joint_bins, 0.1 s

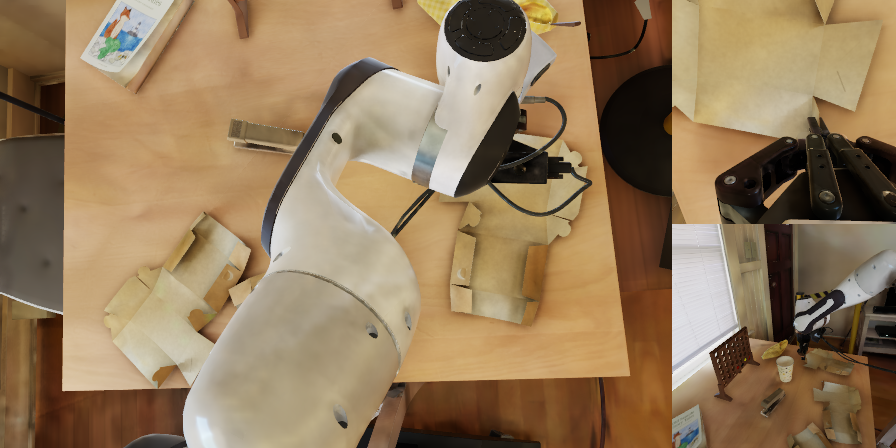R joints -9 50 -10 -84 12 132 -22, 684 -203 35, -1 2 -100, 2 100 2, 2. Camera 459 -200 848, 12 24 -96, 2 -97 -24

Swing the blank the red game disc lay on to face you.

128 126 129 125 127 130 125 1
